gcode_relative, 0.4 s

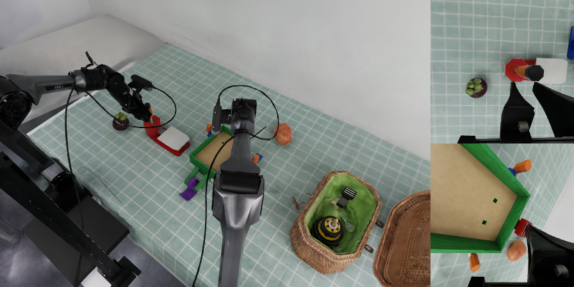R 490 -8 114, 44 27 -86, 74 43 51, 0. L 322 290 114, 31 1 -95, 2 -100 0, 37. Camera -67 -331 826, 49 38 -79, 61 -79 -1

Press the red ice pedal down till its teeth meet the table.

T1 G91 G1 X-0.5 Y0.1 Z-6.3
T2 G91 G1 X0.0 Y0.0 Z0.0 A0.0 B0.0 C0.0 S37.9
